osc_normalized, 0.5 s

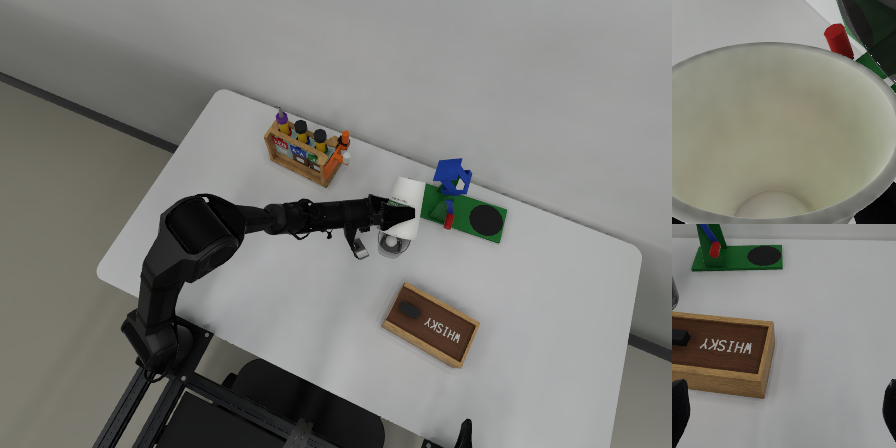R 104 -296 230, 84 4 -54, 5 -100 -1, 100. L 432 -23 150, 52 -85 -7, 46 34 -82, 73. Camera 109 -19 869, 31 14 -94, 42 -91 0

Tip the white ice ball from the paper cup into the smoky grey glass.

[0.193, 0.036, 0.083, 0.001, -0.020, 0.062, -1.00, 0.051, 0.010, -0.021, -0.041, 0.201, -0.010, -0.42]
